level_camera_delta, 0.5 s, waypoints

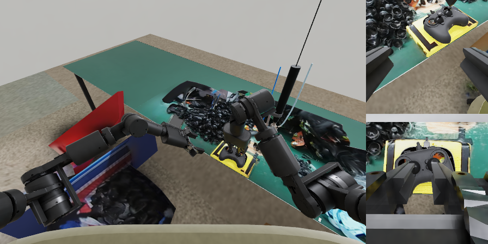R 231 630 475, 23 91 33, 81 1 -59, 21. L 72 624 495, 75 63 21, 27 0 -96, 76. Base. Camera 723, 0 70 71, 100 0 0

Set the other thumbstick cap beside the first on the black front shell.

R542478409499500500501 L500500500500500500502
